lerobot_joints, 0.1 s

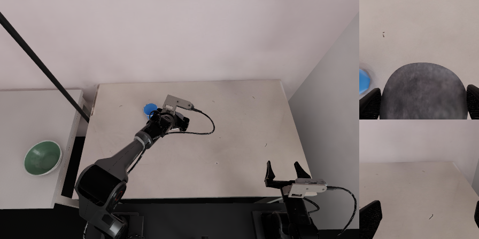R joints -3 -1 2 -3 13 0, 181 -306 159, 98 -6 -17, -6 -100 2, 94. L joints -30 100 -68 8 27 -13, 400 81 124, 52 -20 -83, -39 -92 -3, 89. Camera -24 49 894, 48 1 -88, -1 -100 -2
{"right_j1.pos": -3.1, "right_j2.pos": -1.3, "right_j3.pos": 2.3, "right_j4.pos": -3.4, "right_j5.pos": 12.8, "right_j6.pos": 0.5, "right_grip.pos": 100, "left_j1.pos": -30.1, "left_j2.pos": 99.7, "left_j3.pos": -68.4, "left_j4.pos": 8.3, "left_j5.pos": 27.4, "left_j6.pos": -13.5, "left_grip.pos": 95}

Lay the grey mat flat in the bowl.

{"right_j1.pos": -3.1, "right_j2.pos": -1.3, "right_j3.pos": 2.3, "right_j4.pos": -3.4, "right_j5.pos": 12.8, "right_j6.pos": 0.5, "right_grip.pos": 100, "left_j1.pos": -22.6, "left_j2.pos": 90.5, "left_j3.pos": -55.0, "left_j4.pos": 12.0, "left_j5.pos": 24.6, "left_j6.pos": -18.6, "left_grip.pos": 90}
